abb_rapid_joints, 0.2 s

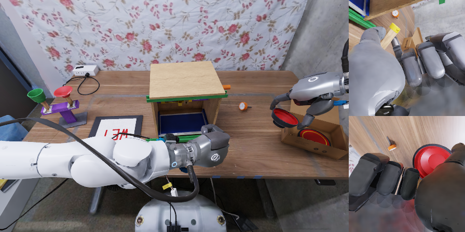R joints -78 -61 36 -113 -17 48 57, 399 -345 212, 6 -18 -98, -88 -46 3, 82, tips -70 -118 229, -70 -222 228, -20 -142 134, -1 -145 130, 17 -145 120. L joints 7 62 94 -149 116 -6 -19, 345 -77 176, 94 -11 -33, -4 -98 21, 14, tips -71 155 213, -73 180 215, -35 150 115, -16 152 116, 7 157 113. Camera 42 28 609, 68 1 -74, 0 -100 -1
T_ROB_R: MoveAbsJ [-77.9,-61.4,36.0,-113.4,-17.2,47.6,57.3], vmax, fine, tool0;
T_ROB_R: g_MoveTo 82.3;
T_ROB_R: Set_thumb [-70.1,-118.5,228.7];
T_ROB_R: Set_index [-70.2,-221.6,228.3];
T_ROB_R: Set_middle [-20.5,-141.5,133.6];
T_ROB_R: Set_ring [-0.9,-145.1,130.2];
T_ROB_R: Set_little [17.3,-145.5,119.5];
T_ROB_L: MoveAbsJ [7.5,61.7,94.0,-149.1,116.2,-6.4,-19.4], vmax, fine, tool0;
T_ROB_L: g_MoveTo 14.3;
T_ROB_L: Set_thumb [-71.4,155.3,213.1];
T_ROB_L: Set_index [-73.4,180.1,214.8];
T_ROB_L: Set_middle [-35.4,149.6,115.0];
T_ROB_L: Set_ring [-15.6,151.5,115.7];
T_ROB_L: Set_little [7.4,157.1,113.1];

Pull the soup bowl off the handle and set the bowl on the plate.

T_ROB_R: MoveAbsJ [-78.2,-60.9,36.8,-110.1,-20.7,49.7,55.5], vmax, fine, tool0;
T_ROB_R: g_MoveTo 39.1;
T_ROB_R: Set_thumb [-70.2,-118.3,228.6];
T_ROB_L: MoveAbsJ [9.4,62.0,93.9,-148.3,114.2,-2.3,-19.9], vmax, fine, tool0;
T_ROB_L: g_MoveTo 0.0;
T_ROB_L: Set_thumb [-71.4,155.2,213.2];
T_ROB_L: Set_index [-73.5,180.2,214.8];
